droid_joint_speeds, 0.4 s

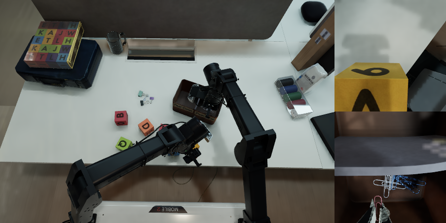R joints 16 137 130 -77 2 -54, 470 -173 74, 7 1 -100, 94 -35 6, 6. L joints -55 113 99 -56 -2 1, 269 -70 123, 17 -27 -95, -82 -57 1, 43. Camera 55 -1 895, 42 2 -91, 3 -100 0

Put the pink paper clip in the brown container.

[-0.01, 0.07, -0.04, 0.10, 0.00, 0.07, 1.00, -0.07, 0.28, 0.01, 0.28, 0.03, 0.09, 0.56]
